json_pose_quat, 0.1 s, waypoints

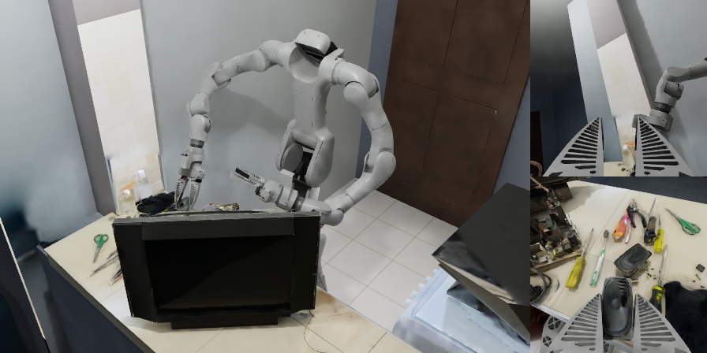R 490 -239 67, 53 20 -82, 34 -94 -1, 53. L 413 -7 284, 34 -89 29, -87 -42 -26, 55. Camera 1511 1123 1347, -61 -55 -56, -67 74 0
{"right": {"position": [0.490, -0.239, 0.067], "rotation": [0.056, -0.940, -0.166, -0.292], "gripper": 0.053}, "left": {"position": [0.413, -0.007, 0.284], "rotation": [0.359, 0.439, -0.401, 0.719], "gripper": 0.055}}

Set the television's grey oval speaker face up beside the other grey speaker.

{"right": {"position": [0.491, -0.238, 0.067], "rotation": [0.053, -0.940, -0.166, -0.294], "gripper": 0.044}, "left": {"rotation": [0.357, 0.441, -0.400, 0.720], "gripper": 0.056}}
